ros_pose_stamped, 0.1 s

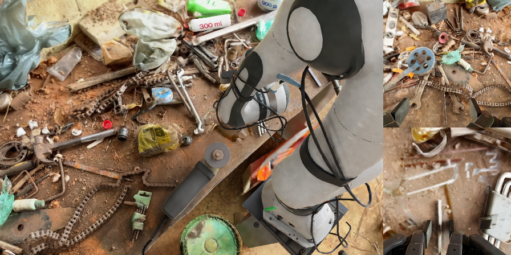R 296 -430 15, 0 0 -100, -52 -85 0, 30. L 345 384 396, 46 0 -89, 4 -100 2, 89. Camera 69 9 970, 30 -28 -91, -68 -73 0
right_pose: {position: {x: 0.2955, y: -0.4301, z: 0.0148}, orientation: {x: -0.963, y: 0.269, z: -0.001, w: 0.002}}
right_gripper: {position: 0.0300}
left_pose: {position: {x: 0.3450, y: 0.3837, z: 0.3965}, orientation: {x: 0.971, y: 0.023, z: 0.239, w: 0.007}}
left_gripper: {position: 0.0888}

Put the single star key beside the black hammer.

right_pose: {position: {x: 0.2956, y: -0.4298, z: 0.0147}, orientation: {x: -0.963, y: 0.269, z: -0.001, w: 0.002}}
right_gripper: {position: 0.0294}
left_gripper: {position: 0.0889}
